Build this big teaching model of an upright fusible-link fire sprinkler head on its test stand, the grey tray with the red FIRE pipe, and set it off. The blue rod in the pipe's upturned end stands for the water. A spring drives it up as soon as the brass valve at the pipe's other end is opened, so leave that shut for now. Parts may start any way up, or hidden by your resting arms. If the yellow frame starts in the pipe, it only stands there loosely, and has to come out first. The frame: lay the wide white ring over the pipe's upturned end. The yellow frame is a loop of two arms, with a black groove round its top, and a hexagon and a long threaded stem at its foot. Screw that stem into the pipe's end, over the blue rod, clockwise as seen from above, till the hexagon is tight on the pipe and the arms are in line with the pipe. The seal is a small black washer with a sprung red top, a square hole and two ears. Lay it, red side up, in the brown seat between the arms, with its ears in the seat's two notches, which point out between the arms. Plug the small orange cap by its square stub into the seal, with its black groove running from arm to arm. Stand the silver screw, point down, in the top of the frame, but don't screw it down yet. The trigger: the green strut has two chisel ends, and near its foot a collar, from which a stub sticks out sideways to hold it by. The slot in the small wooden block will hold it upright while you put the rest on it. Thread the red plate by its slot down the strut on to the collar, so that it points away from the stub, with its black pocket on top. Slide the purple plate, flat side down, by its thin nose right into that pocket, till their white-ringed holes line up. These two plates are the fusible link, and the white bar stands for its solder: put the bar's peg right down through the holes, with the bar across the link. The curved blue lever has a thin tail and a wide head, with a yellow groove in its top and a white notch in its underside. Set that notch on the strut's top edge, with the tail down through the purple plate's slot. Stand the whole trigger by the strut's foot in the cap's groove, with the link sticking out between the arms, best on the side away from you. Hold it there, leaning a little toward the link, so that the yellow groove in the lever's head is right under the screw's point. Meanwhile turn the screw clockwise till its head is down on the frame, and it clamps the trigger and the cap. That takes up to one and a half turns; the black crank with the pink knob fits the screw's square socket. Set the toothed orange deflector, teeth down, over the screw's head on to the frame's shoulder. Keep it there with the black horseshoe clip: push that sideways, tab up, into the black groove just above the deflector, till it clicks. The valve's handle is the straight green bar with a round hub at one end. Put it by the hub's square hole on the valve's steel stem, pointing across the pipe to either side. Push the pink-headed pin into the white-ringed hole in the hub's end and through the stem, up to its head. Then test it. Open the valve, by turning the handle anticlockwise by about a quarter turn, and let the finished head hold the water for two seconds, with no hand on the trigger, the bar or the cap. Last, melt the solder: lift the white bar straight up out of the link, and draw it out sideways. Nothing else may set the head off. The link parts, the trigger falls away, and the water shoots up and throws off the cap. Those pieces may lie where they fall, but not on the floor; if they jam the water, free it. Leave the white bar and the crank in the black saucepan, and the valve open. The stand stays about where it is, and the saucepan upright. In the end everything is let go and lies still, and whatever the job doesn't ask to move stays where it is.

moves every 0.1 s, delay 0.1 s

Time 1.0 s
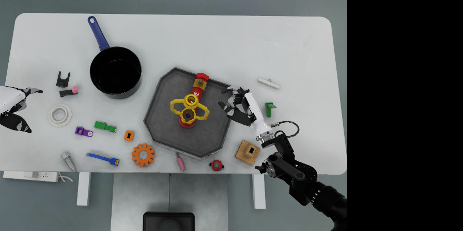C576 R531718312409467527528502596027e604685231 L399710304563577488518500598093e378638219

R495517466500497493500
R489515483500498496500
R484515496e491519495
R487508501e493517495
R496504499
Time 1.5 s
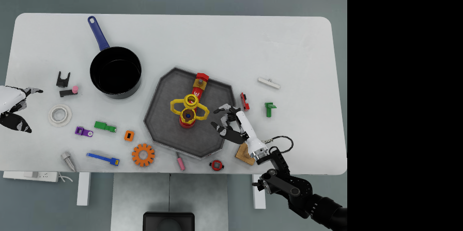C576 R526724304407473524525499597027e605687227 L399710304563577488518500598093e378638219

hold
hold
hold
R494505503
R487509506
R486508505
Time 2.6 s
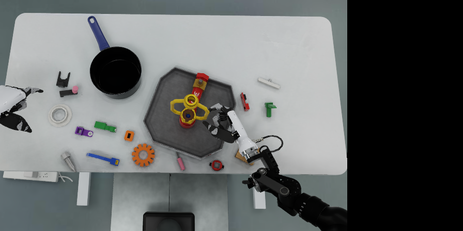C576 R521728305407473524525499597027e600693227 L399710304563577488518500598093e378638219

hold
R500500500499499500476
R500500500499499499476
hold
R501500500501500500495
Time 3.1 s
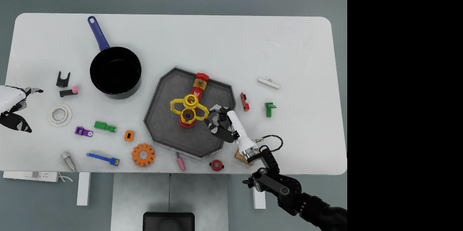C576 R521728305407473523524501597010e600693227 L399710304563577488518500598093e378638219

R501500500501500500495
hold
hold
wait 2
R501494500
R500489500
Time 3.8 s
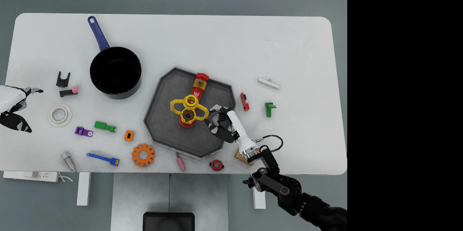C576 R521728305406473523524500597010e601692227 L399710304563577488518500598093e378638219

R501485501
R501484501
R501484501
R501484501e504497495
R501484501e504497494
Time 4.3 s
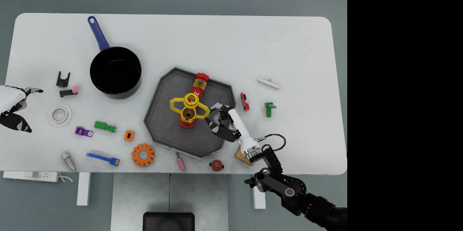C576 R521721305406474523524500597010e603689227 L399710304563577488518500598093e378638219

R501485500
R500486500
R500485501
R500489501
R501495501
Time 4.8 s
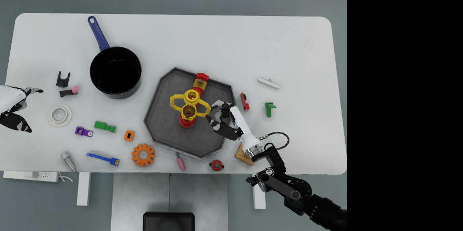C576 R521715305406473523524500597010e605687226 L399710304563577488518500598093e378638219

R501498500
hold
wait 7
R514498506501499501495
R529496511502499502495
R547497513503501500495
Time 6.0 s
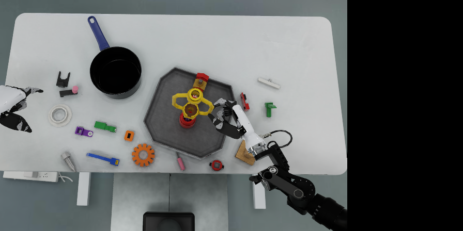C576 R526713307407471521523499597010e607685224 L399710304563577488518500598093e378638219

R556498510502501500495
R562500504
R562501499500501498495
R559503494499501497495
R556502491498501497495
